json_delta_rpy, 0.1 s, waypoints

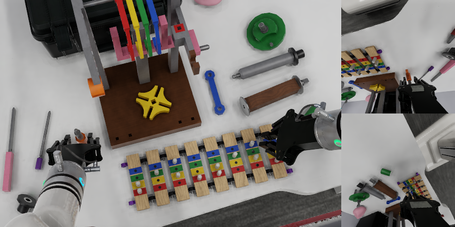R 280 -154 59, 27 41 -87, -84 54 0, 13. L 375 164 34, 63 -12 -77, 19 98 1, 36. Camera 110 69 822, 32 -9 -94, -27 -96 0

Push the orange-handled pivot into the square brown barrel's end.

{"right": {"position": {"x": -0.4, "y": 0.0, "z": -0.2}, "rotation": {"roll": 0.3, "pitch": -0.3, "yaw": 0.1}, "grip": 0.19}, "left": {"position": {"x": 6.6, "y": -2.3, "z": -8.4}, "rotation": {"roll": -0.3, "pitch": 0.0, "yaw": 0.0}, "grip": 0.59}}
